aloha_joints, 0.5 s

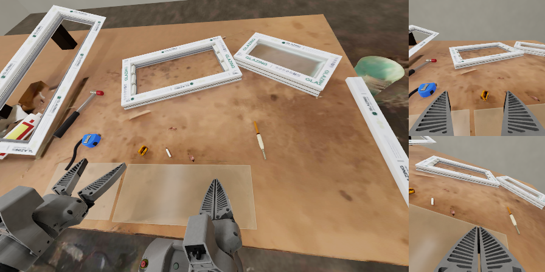R joints -66 -5 -18 -100 -7 -60 1, 493 -124 83, 85 6 -52, 23 -94 27, 1. L joints 67 -1 1 -105 -1 60 1, 507 210 128, 89 -2 -46, -2 -100 1, 119. Base. Camera 411 -143 531, 46 14 -88, 12 -99 -10
[1.166, -0.015, 0.019, -1.830, -0.009, 1.045, 0.011, 0.99, -1.144, -0.082, -0.318, -1.752, -0.122, -1.048, 0.025, 0.01, 0.000, 0.000, 0.000]

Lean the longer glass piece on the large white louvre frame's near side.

[1.146, -0.016, 0.019, -1.859, -0.009, 1.095, 0.011, 0.99, -1.058, -0.109, -0.523, -1.694, -0.180, -1.100, 0.066, 0.03, 0.000, 0.000, 0.000]
